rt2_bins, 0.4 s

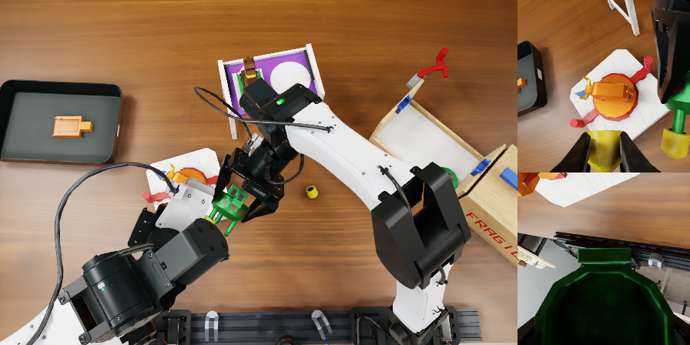R 206 70 152, -53 58 -62, -44 -81 -38, 64. L 187 151 219, 71 0 -70, -33 -88 -33, 20. Camera 29 22 903, 30 0 -95, -1 -100 0

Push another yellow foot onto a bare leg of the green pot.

0 128 128 128 128 128 128 117 96 114 122 136 113 101 237
